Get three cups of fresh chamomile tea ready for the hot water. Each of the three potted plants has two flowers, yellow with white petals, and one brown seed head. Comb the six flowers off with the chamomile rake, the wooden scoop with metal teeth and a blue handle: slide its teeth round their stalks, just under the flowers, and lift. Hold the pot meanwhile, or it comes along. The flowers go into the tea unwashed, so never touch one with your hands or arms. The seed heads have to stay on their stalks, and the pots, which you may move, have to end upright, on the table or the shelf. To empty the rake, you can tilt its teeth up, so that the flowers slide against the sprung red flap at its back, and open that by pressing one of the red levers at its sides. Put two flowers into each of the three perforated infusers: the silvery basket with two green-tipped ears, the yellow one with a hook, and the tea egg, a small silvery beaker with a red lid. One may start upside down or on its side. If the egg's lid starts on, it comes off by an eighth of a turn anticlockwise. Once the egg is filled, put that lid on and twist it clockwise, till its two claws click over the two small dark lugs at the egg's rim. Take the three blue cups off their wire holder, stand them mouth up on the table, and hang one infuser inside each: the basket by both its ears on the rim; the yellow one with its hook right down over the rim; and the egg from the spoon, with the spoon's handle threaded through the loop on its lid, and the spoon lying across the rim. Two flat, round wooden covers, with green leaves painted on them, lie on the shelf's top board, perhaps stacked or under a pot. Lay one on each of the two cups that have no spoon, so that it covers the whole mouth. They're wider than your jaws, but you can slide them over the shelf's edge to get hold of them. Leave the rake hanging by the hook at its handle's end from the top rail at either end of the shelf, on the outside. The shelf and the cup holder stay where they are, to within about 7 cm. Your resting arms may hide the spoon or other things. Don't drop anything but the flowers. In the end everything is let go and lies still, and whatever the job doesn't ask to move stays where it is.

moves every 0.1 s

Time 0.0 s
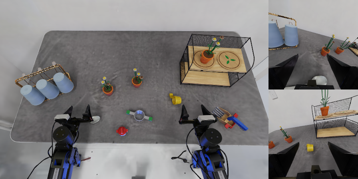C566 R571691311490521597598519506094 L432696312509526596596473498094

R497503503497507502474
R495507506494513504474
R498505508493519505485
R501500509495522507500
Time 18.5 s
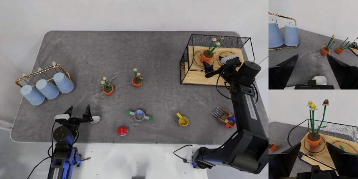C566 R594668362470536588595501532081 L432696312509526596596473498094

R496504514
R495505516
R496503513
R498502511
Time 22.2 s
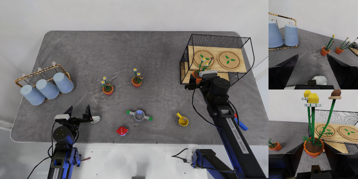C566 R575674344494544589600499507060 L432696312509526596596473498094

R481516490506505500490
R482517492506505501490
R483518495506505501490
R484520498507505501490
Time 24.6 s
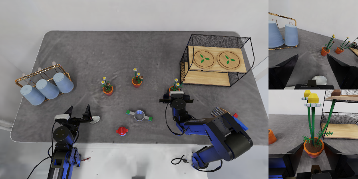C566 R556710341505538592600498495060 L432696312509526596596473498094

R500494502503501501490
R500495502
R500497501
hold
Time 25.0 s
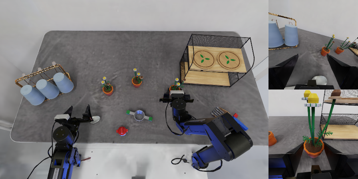C566 R556709341506537593600499494060 L432696312509526596596473498094

hold
hold
R500503500
R500506500
R500506500
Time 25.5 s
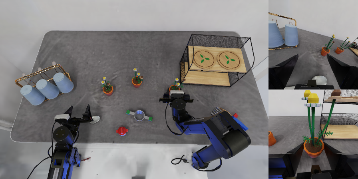C566 R556710342506536593600499494060 L432696312509526596596473498094

R500506499
R500508499
R501507499
R501507499
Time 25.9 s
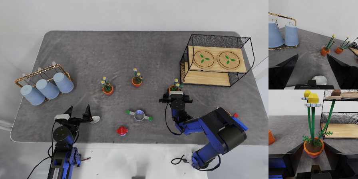C566 R556712342506536593600499494060 L432696312509526596596473498094

R500507499
R500507498
R500507498
R500509499
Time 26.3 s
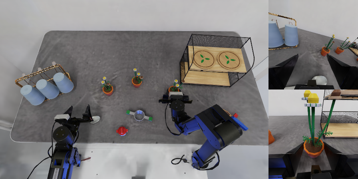C566 R555714342506534594600500494060 L432696312509526596596473498094

R500509498
R500500500500500500490
R500500500500500500490
hold
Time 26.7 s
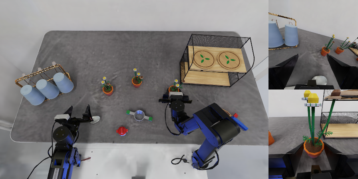C566 R555713343506533594600501494060 L432696312509526596596473498094

hold
hold
hold
R500501500500500500523 L507498500500507502470
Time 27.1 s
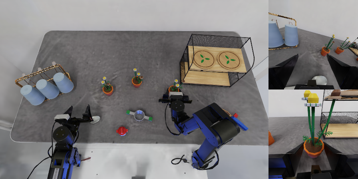C566 R555713343506533594600501494061 L432696312510526596596474497089

R500501500500500500523 L513497500499515505470
R498496485499499500519 L517495500500518506482
R497492471499498499500 L518493500501518505500
R497492467499498499500 L515494500501515504500
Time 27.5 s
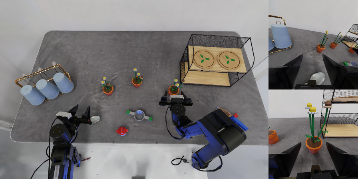C566 R554710336504532595600501495081 L437696312526529592596478480066

R491491470497491498500 L515494499501517505500
R485488471496484497500 L518493498501519506500
R480489473494479495471 L521493496501521507500
R479493474493477494471 L521494495501521507500
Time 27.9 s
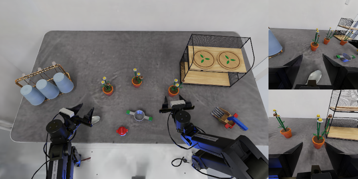C566 R549702327488533594599500513062 L443694311544532584590485459066

R478497474493476494482 L520497493501521507500
R478500474494476494500 L521499491500521507500
R478502474494477494500 L522501486499521506500
R478502474495477494500 L523502483499521506500
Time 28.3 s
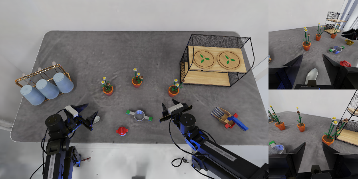C566 R541700318464539585591496540052 L450693308560536571578492438066

R478501474495476494500 L525506476499522506500
R477499475496476495500 L527509472499522506500
R480500477496479496500 L525512468499519505500
R483501480496481497500 L523513467499516504500
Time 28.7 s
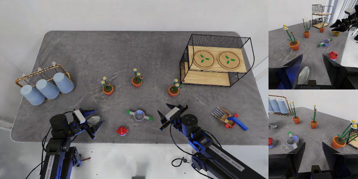C566 R534700310445544571577495563052 L459696298573541554560497420066

R485500482497484497500 L521514468498514504500
R484499481498483497500 L520519471497514505500
R482499479498481497500 L521522473498515505500
R485499483498484498500 L515517481498511504500
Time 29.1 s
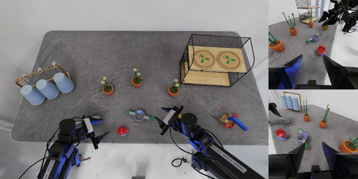C566 R529700304434549557563494577052 L467703287580547538544498410066

R484499481497483498500 L515518488499512504500
R482499478497480498500 L518522492500516505500
R479499474497477498500 L521527494500519506500
R480499474497477498500 L520524499502518505500
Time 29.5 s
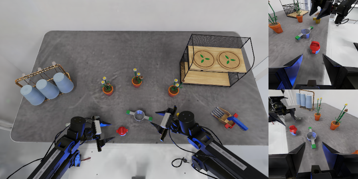C566 R522700297424553539543496590052 L474713283582554519525497403066

R486498482498484498500 L513514501503512502500
R487498483498485498500 L506504502504506500500
R487498483498485498500 L503499500502503499500
R487498482498485499500 L502499498
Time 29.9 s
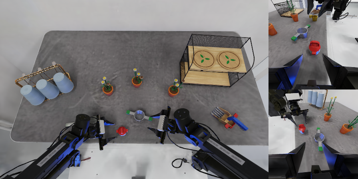C566 R517700291421556523526497596052 L476715284582555515518501402066

R492498488499490500500 L501499497
R494498490499492500500 L502499497
R493498490498492500500 L501499497
R493497489498491500500 L501499498
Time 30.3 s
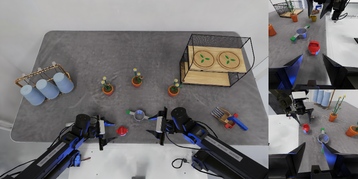C566 R515701289420558515518499598052 L476715283582555514517500401066

R493498489499491500500
R494498490499492500500
R494498490499492500500
R494497491499493500500
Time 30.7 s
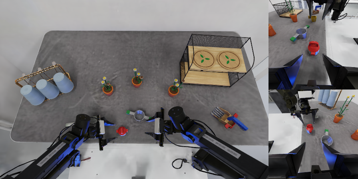C566 R513701286420559509510499599052 L476715283583555514517500401066

R496497493499495500500
R498497496499497501500
R499498496
R499498497
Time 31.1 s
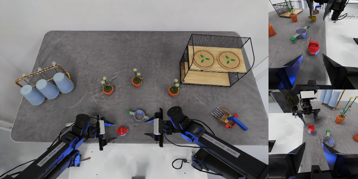C566 R513701285419559506508499600052 L476715283583555514517500401066

R499498497
R499498497
R500498498
hold
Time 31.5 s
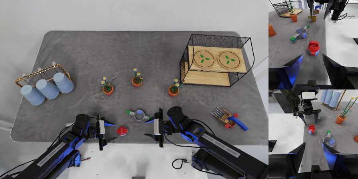C566 R512700284419558505506500600052 L476715283583555514517500401066

hold
hold
hold
L508505501500499500500
L514508502
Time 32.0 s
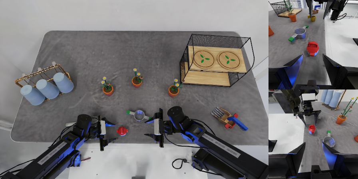C566 R512700284419558505506500600052 L478716282583555512515499401066

L515508505501497500500
L513505506502496499500
L510504506502496499500
L507503505502497500500
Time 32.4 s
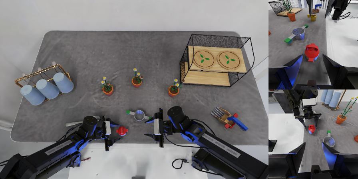C566 R512700284419558505506500600052 L483718283583555514517499402066

L506502505
L506503504
L507503504
L507502504
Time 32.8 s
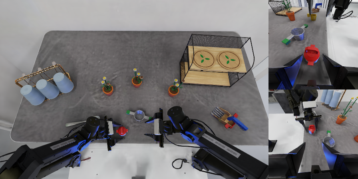C566 R512700284419558505506500600052 L485720283582555514518499402066

L505501504
L502499504
L500499503
L500500503
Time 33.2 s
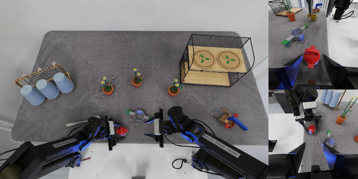C566 R512700284419558505506500600052 L486720283582555515518500402066

L500500503
L500500503
L499500502
L500500501
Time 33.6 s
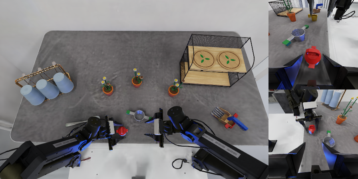C566 R512700284419558505506500600052 L486720284582555516519500402066

hold
hold
hold
hold
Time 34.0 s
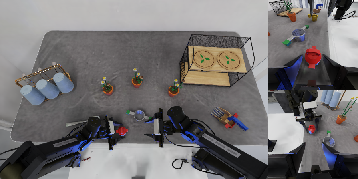C566 R512700284419558505506500600052 L486720284582555516519501402066

L499500499499500500460
L500500499500500500460
L500501499499500500460
L500500500499500500460
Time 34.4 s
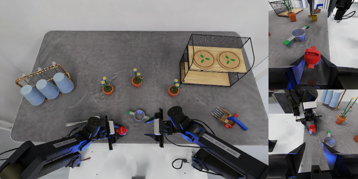C566 R512700284419558505506500600052 L486720284582554516519501402044

L499500499499500500460
L500501499500500500460
hold
hold
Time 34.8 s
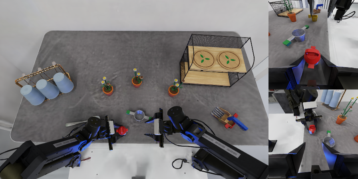C566 R512700284419558505506500600052 L486720284582554516519500402044

hold
hold
R488509501500500500491 L507490506500504501490
R477517501500500500491 L513482512501507501490
R481514502500501500494 L512483509501507500490
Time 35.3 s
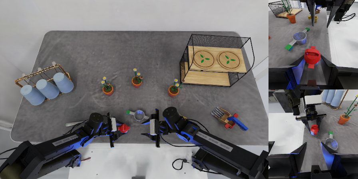C566 R508704284419559503505501600044 L489716287582555513515500401044

R492506503 L515494500501507500490
R498501503 L519501495500508500490
R500501502 L521499498502507499490
L519496501504505498490
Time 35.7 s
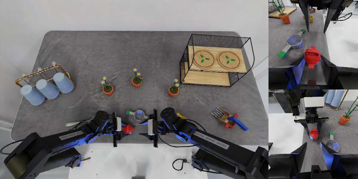C566 R506704285419558504505501600043 L495718285582557505507499400044

L516496502504504498490
L512497502503503498490
L509499502502502498490
L507501501
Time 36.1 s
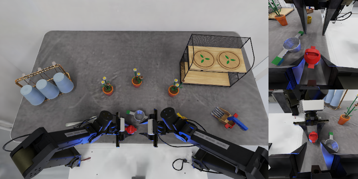C566 R506704285419558505506500600043 L498719285582557503504500400044

L507502501
L506502501
L505502501
L504500501
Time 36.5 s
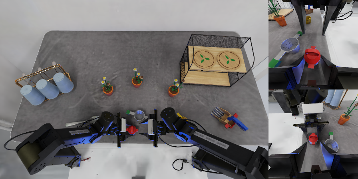C566 R506704285419558505506500600043 L499720285583556503503501400044

L502500501
hold
hold
R491504500
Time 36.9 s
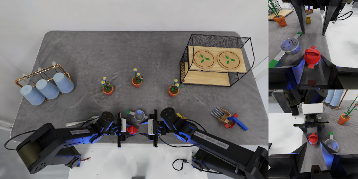C566 R506704285419558505506500600043 L500720285583556503503501400044

R485507500499499501500
R483505502
R485502503
R487499503
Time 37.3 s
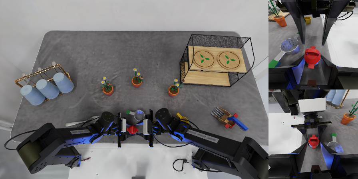C566 R501708285419559503506502600043 L500720285583555503503501400044

R490499502
R491499503500499501500
R491500503
R491500501
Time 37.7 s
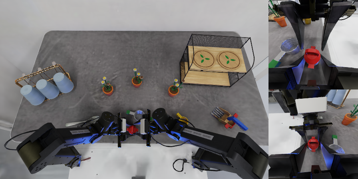C566 R498709285419559503505502600043 L500720285583555503503501400044

R491500500
R493499501
R496498502501501501460
R497497502501501501460
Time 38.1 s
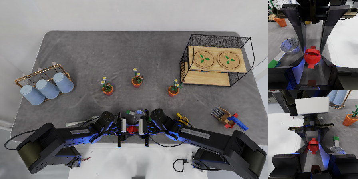C566 R497709285419558503505502600031 L500720285583555504503502400044

R498498502501500501470
R499498502500500501470
R499498501500500501470
R498498500
R498498500
R498498501
R499498501
R499498501
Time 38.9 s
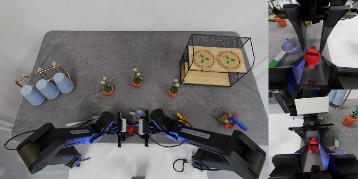C566 R497710285419558503505503600031 L500720285583555504503501400044

R499498500
R499498500
R499498500
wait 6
R499499501501493500490
R499499501501487500490
R499499498501482501490
R499499497501481501490
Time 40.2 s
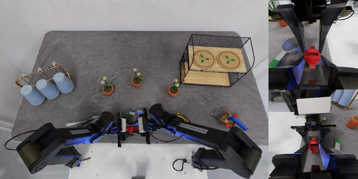C566 R496709286420559491491504600031 L500720285583556504504502400044

R499498497501481501490
R499498497501481501490
R500498497501480502490 L501500498
R500498496501480502490 L501500497
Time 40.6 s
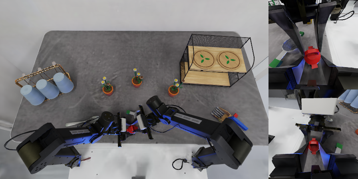C566 R496709286424559474470504595031 L500720286583556505505502400044

R500498495501480502490 L501500497
R500499495500480502490 L501500497
R500499495500480502490 L501500497
R501500495500480501490 L501500497
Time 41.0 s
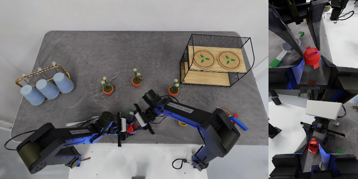C566 R496709287431559457450504586031 L500720286583556505505502400044

R502500495500487501490 L501500497
R502500495499494502490 L501500497
R501500495499498502490 L501500497
R501500495498498501490 L501500497
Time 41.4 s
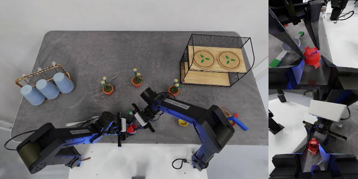C566 R496709286434559454443502582031 L500720286583556505505502400044

R501500495498498501490 L501500497
R501500495497499501490 L501500497
R501500496497499500490 L501500497
R501500496 L501500497
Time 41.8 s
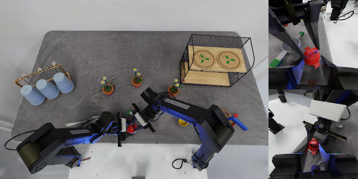C566 R496709286434559453443501582031 L500720286583556505505502400044

R501500496 L501500497
R501500496 L501500497
R501500497 L500500497
R500500497
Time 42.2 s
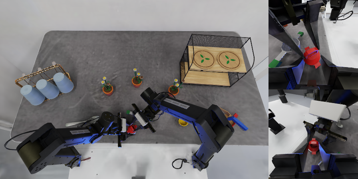C566 R496709286434558452442502582031 L500720285583556504504502400044

R500500498
hold
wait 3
R500497500
R500494500
